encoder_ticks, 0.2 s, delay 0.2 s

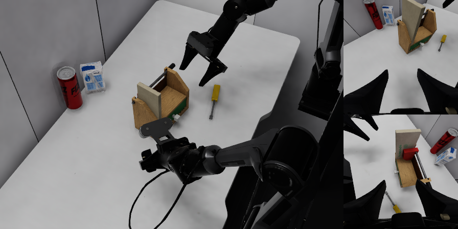R joints 24 94 -60 46 35 -81, 332 -59 171, 29 61 -74, 93 -35 8, 69. L joints -2 79 -30 -80 26 106, 300 195 132, 54 -45 -71, -64 -77 1, 69. Camera -14 731 1023, 30 -57 -77, -89 -46 0
2322,3119,1364,2574,2446,1124,69,2024,2947,1711,1141,2345,3260,69

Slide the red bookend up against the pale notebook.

2281,2979,1563,2748,2388,1000,70,2024,2947,1711,1141,2345,3260,70
